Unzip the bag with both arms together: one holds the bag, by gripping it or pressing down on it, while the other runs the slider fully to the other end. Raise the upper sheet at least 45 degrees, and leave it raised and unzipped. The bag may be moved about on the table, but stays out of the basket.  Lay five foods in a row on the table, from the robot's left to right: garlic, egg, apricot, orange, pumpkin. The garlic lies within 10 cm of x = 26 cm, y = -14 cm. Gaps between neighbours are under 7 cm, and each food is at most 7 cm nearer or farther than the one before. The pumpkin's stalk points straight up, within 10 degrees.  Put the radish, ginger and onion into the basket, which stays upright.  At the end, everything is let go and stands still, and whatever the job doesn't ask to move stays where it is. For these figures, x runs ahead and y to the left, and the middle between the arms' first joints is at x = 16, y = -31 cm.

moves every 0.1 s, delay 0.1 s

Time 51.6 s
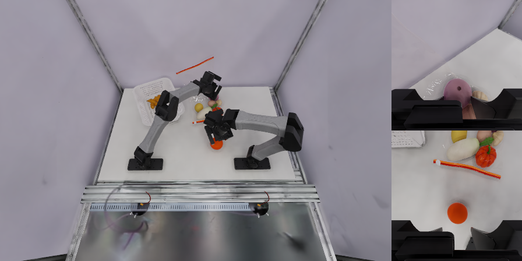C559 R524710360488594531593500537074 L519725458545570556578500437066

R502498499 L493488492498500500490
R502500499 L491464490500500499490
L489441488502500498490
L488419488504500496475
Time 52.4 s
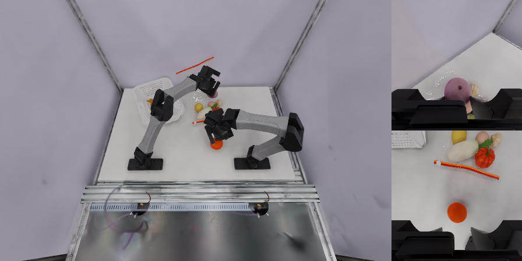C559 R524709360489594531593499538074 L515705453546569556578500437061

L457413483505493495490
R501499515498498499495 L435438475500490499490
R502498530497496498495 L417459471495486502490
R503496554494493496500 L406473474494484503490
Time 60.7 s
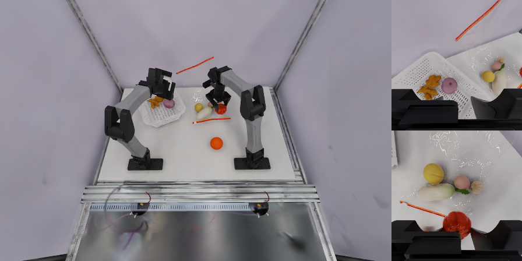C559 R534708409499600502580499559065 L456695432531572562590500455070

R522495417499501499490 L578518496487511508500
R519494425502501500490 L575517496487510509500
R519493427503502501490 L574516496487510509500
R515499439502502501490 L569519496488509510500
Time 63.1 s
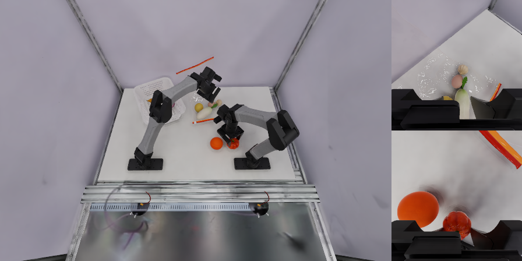C559 R547726365502600498580500559065 L512711436538584539573499432070

L500522497497499504500
L500522497497499504500
L500522497497499504500
L500522497497499504500
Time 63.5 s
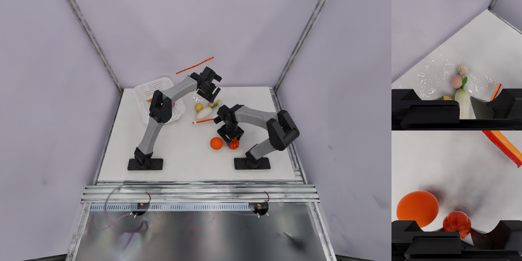C559 R547726365501600498581500559065 L512711436538584539573499432070

L500522496497499504500
L500519497498499504500
L499512497
L499506498
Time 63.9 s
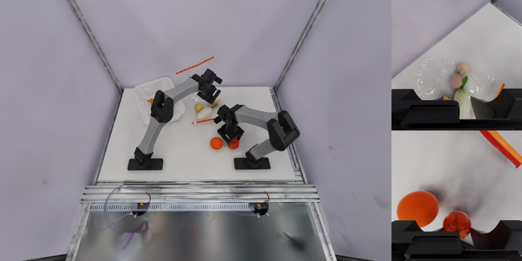C559 R548726365502600499581499559065 L512715435535586537573499432070

L498505499
L498504499
L498504499
L498504499
R500500500500500500514 L496490499501500499500
R500500500500500500510 L495476498503500498500
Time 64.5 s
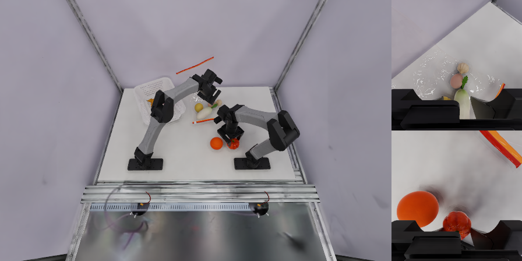C559 R548726365502600499581499559065 L512715436535586537573499432070

R500500500500500500510 L492454497506500496500
L489432497508500493500
R500488500 L483418495510499492500
R500477500 L480414494510498491500
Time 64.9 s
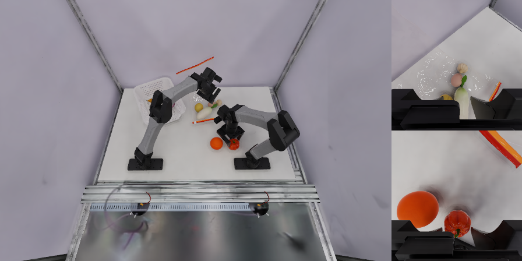C559 R548726365502600499581499559074 L511705434538583540573499432070

R500467500 L465429491507495494500
R499461502 L451447489504492497500
R500467500 L432470483499488500500
R502473497 L420486478495484503500
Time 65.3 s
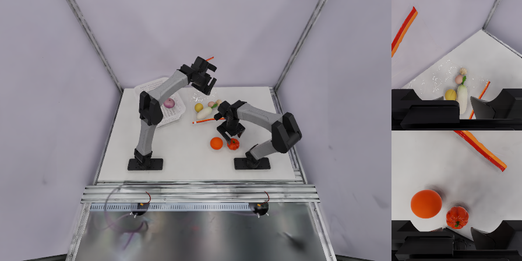C559 R547716366500600501581500559074 L500686432541577548577499436070

R504484495497500498500 L415493475494483504500
R503490496 L415493476495482503500
R493492511500498501500 L417492475496482503500
R483491526502496503500 L419492475496483503500
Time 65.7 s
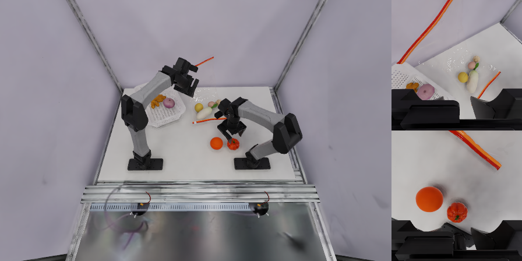C559 R548713365502600499580499559074 L473686425528582549588498452070

R468490549505493506500 L426492476496485503500
R458491565507490508500 L432495476496486503500
R451492576509488510500 L445499478496489503500
R450492580510488511500 L454503479496492503500
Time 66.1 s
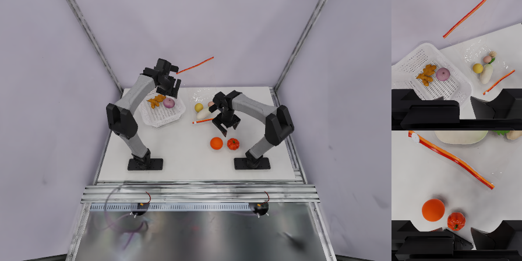C559 R537711381497600504575499566074 L451685420518585550595499469070

R449492580509487511500 L470508484497497502500
R450492579509487511500 L480512487
R451493578508486510500 L490508490
R452493576508486510500 L496501495
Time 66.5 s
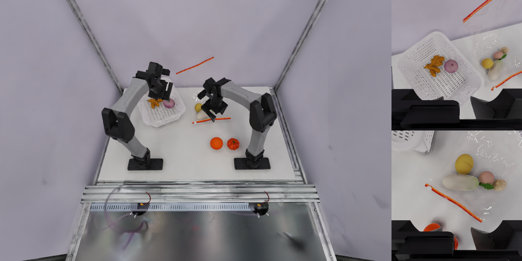C559 R520708405486598513567500574074 L444690416513588546596500473070

R457495570507487509500 L498494499503502499500
R461496563505488508500 L499492500504502499500
R472504547502490506500 L499492499504502499500
R480512534500492503500 L499492499504502499500
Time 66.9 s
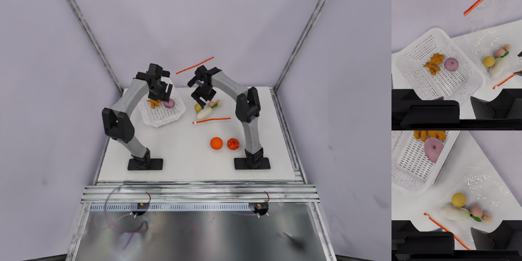C559 R504705427475594521558498581074 L444690416513588546596500473070

R491521517498495501500 L499492499503502499500
R495525509497497500500 L499493499503502499500
R498520505497498500500 L499493499503502499500
R498515505 L499493499503502499500
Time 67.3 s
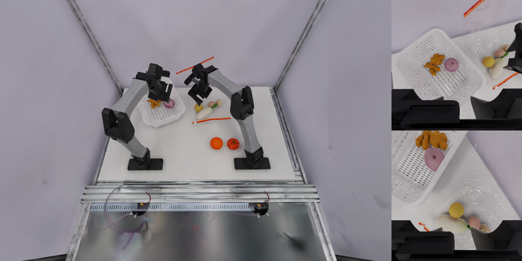C559 R502709431473594520555498583074 L444690416513588547596500473070

R499514504 L499493499503502499500
R500513504 L499493499503502499500
R500512504 L499494499503501499500
R500511504 L499496499
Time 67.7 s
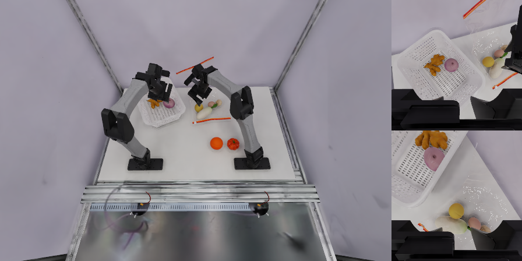C559 R502709431473594520555498583074 L443688416514586548596500472070

R500511503
R500511504 L500502499
R500511504 L500503499
R500511503 L500502499
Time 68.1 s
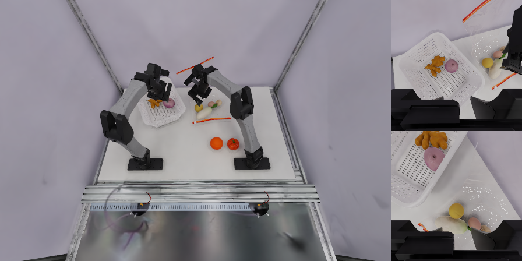C559 R502709431473594520555498583074 L443688415514586549596500472070

R500511503
R500511504
R500511504
R500512504
R500511503
R500511503
R500511503
R500511504
R500511504
R500510503
R500507504
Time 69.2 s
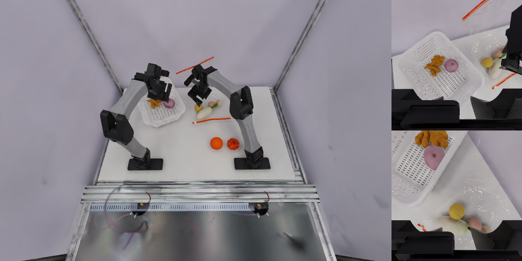C559 R501711431474595518555499584074 L443688415514586549596500472070

R501505504
R501505504
R501505504
R501505504
R497517506
R494529507
R492539508
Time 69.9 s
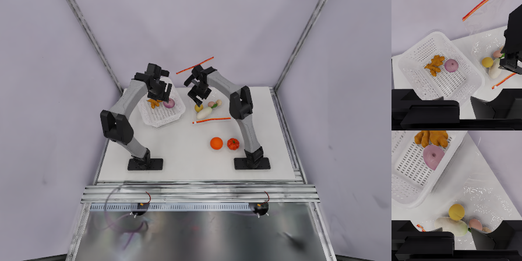C559 R500713432473594518554499584074 L443688415514586549596500472070

R491544507
R489539507
R489532507
R490525507
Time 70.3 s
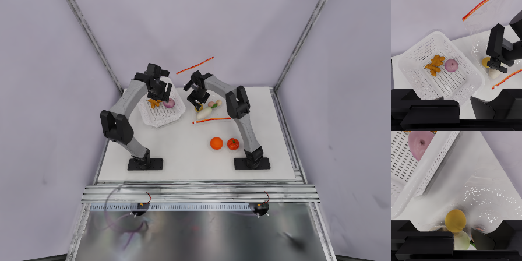C559 R499726434474595517554500584074 L443688415514586549596500472070

R490521505
R492515503
R494511499
R496507497499500500460
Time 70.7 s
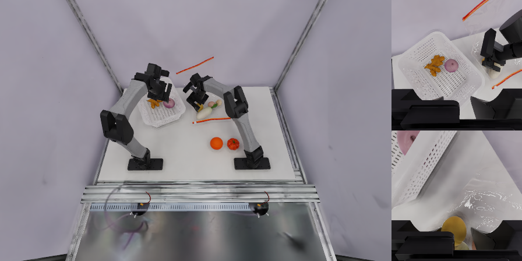C559 R498730436473594518554499584074 L443688415514586549596500472070

R497505496499500500460
R497505495499500499470
R498505495499500499477
R498505495499500499477
